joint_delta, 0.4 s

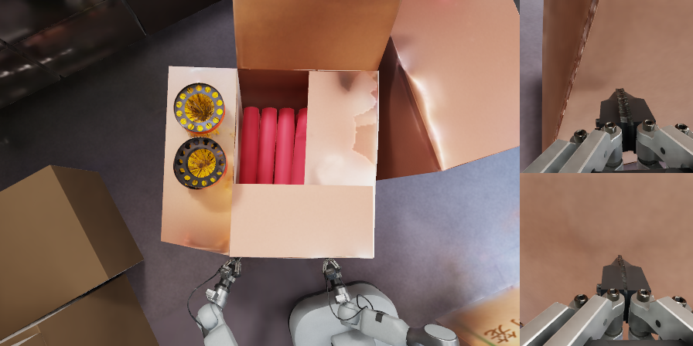R joints -53 87 -51 45 25 20 59, 405 27 394, 93 1 -37, 13 -94 31, 0. L joints 44 -46 9 -34 -60 -9 57, 510 404 492, 67 -58 -46, -44 -81 38, 0. Camera 723 268 1794, 8 -2 -100, -24 -97 0

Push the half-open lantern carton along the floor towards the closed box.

R501494501505503499496500 L496501503496503510497500
